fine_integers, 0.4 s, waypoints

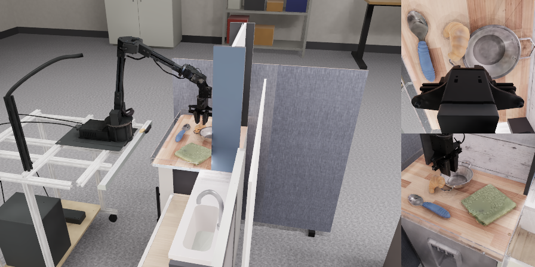R 304 54 79, 0 0 -100, 99 -13 0, 22. Camera 567 -1086 660, -20 86 -48, 97 23 0
30436,5402,7896,-23549,-20719,11,2186

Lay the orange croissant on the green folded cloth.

29501,8752,7906,-19279,-24777,-23,3774
